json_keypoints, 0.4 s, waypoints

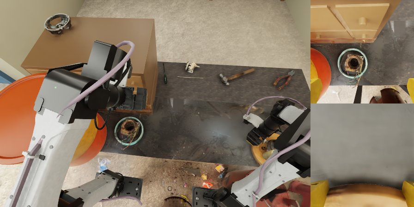R 305 -432 14, -11 -6 -99, 68 -73 -3, 80. L 272 161 384, 47 2 -88, 1 -100 -2, 94. Camera 56 9 795, 44 11 -89, 13 -99 -6
{"right": {"points": [318.3, -425.3, 133.1, 271.1, -395.5, 15.6, 339.7, -468.9, 12.4]}, "left": {"points": [215.4, 158.4, 489.7, 271.9, 103.8, 382.6, 271.2, 217.7, 384.8]}}

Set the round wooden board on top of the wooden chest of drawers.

{"right": {"points": [312.0, -447.7, 132.7, 265.5, -418.2, 15.0, 329.7, -494.4, 12.8]}, "left": {"points": [215.4, 158.4, 489.8, 271.9, 103.8, 382.7, 271.2, 217.8, 384.9]}}
